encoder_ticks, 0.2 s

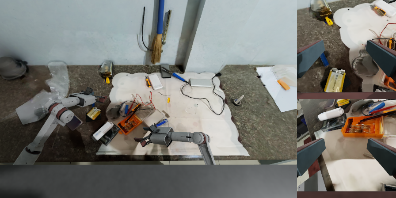R joints 88 -97 -101 -94 41 69 -46, 380 47 74, 27 75 -60, 80 -52 -29, 77. L joints -84 -76 119 -126 2 70 -14, 592 282 132, 66 -24 -71, -34 -94 0, 78. Torso joints 610. Base. Head 0 56. Camera 116 1 806, 55 0 -83, 0 -100 0
3048,946,895,973,2509,2830,1523,77,1098,1181,3404,619,2067,2839,1884,78,610,0,0,2048,2048,2686

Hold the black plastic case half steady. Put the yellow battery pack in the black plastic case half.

2963,964,960,921,2525,2788,1424,78,1098,1181,3404,619,2067,2839,1884,78,610,0,0,2048,2048,2685
